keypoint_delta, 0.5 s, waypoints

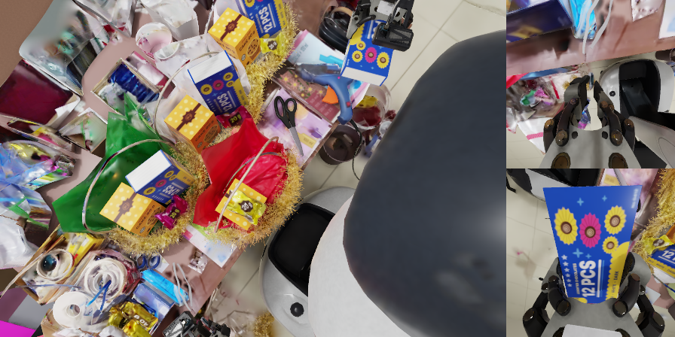R 266 761 408, -10 92 -38, -97 0 26, 104. L -109 942 -251, -28 92 27, 72 1 70, 7. Camera 975, 0 99 15, 100 0 0

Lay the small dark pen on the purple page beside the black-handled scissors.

R500500500494500501506500498 L545482531537486538536486567
